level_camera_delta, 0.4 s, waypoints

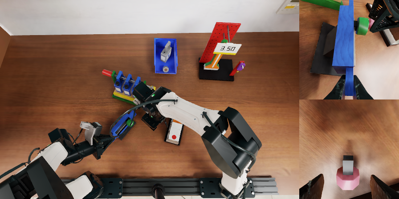R 19 760 211, -2 100 2, 68 0 73, 58. L -164 741 129, 75 50 44, 66 -50 -56, 8. Camera 790, -1 93 37, 100 1 0

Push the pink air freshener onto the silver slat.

R502513498498501497501 L499502499497500501492
